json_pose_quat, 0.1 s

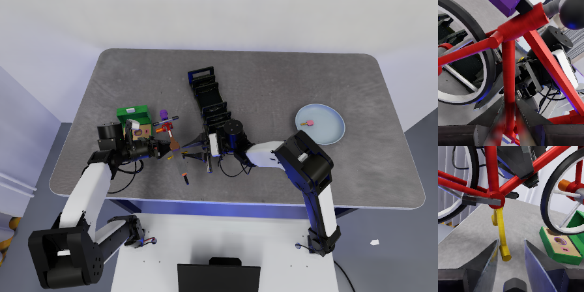R 270 148 122, -14 99 -10, 96 16 23, 22. L 263 176 185, 41 -85 -34, -56 -53 64, 9. Camera -87 15 852, 46 2 -89, 3 -100 -1
{"right": {"position": [0.270, 0.148, 0.122], "rotation": [0.454, -0.419, -0.611, -0.496], "gripper": 0.022}, "left": {"position": [0.263, 0.176, 0.185], "rotation": [0.463, 0.804, -0.150, 0.342], "gripper": 0.009}}

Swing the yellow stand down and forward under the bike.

{"right": {"position": [0.282, 0.151, 0.133], "rotation": [0.397, -0.348, -0.627, -0.573], "gripper": 0.021}, "left": {"position": [0.262, 0.176, 0.184], "rotation": [0.464, 0.805, -0.149, 0.339], "gripper": 0.000}}
